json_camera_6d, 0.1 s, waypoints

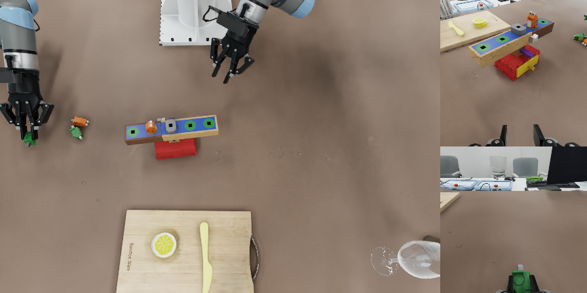R -522 -31 804, 0 99 17, -100 0 -5, 24. L 2 -207 869, -42 80 44, -82 -54 20, 38. Camera 803, 4 -39 -92
{"right": {"position": [-0.522, -0.031, 0.804], "rotation": [0.046, 0.168, -0.985, -0.999, 0.003, -0.046], "gripper": 0.024}, "left": {"position": [0.002, -0.207, 0.869], "rotation": [-0.392, 0.277, -0.878, -0.819, -0.540, 0.195], "gripper": 0.038}}

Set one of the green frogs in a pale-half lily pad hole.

{"right": {"position": [-0.520, -0.048, 0.766], "rotation": [0.047, 0.167, -0.985, -0.999, 0.003, -0.047], "gripper": 0.001}, "left": {"position": [0.001, -0.207, 0.869], "rotation": [-0.395, 0.275, -0.876, -0.816, -0.543, 0.197], "gripper": 0.037}}
